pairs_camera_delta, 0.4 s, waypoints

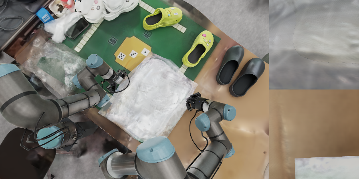R 323 61 1123, -43 -17 89, -58 80 -13, 0. L -81 -19 1147, 41 41 81, -56 82 -13, 88. Camera 1138, 0 -16 -99

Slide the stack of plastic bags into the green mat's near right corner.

R: position x=-2 y=-2 z=+2 rotation rx=-0.2 ry=-0.2 rz=-1.2 grip=-1 | L: position x=-1 y=+8 z=-2 rotation rx=+0.0 ry=-0.2 rz=-1.0 grip=-1
